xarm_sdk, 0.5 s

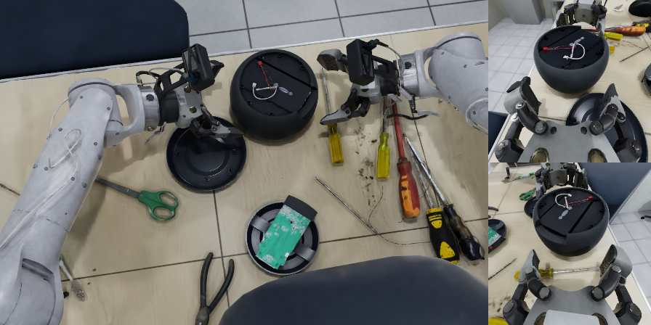R 555 -142 67, 13 93 -35, 99 -14 1, 119. L 556 12 68, 14 -93 -34, -99 -14 -1, 121. Camera 176 47 856, 31 -4 -95, -14 -99 0
right.set_servo_cartesian([554.7, -141.8, 66.7, 178.6, -69.7, 83.5])
right.set_gripper_position(842)
left.set_servo_cartesian([555.7, 12.5, 67.6, -177.9, -70.0, -83.8])
left.set_gripper_position(850)

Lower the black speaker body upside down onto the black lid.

right.set_servo_cartesian([555.0, -137.2, 67.1, 177.3, -70.0, 84.6])
right.set_gripper_position(850)
left.set_servo_cartesian([553.7, 9.3, 65.1, -177.9, -69.9, -84.0])
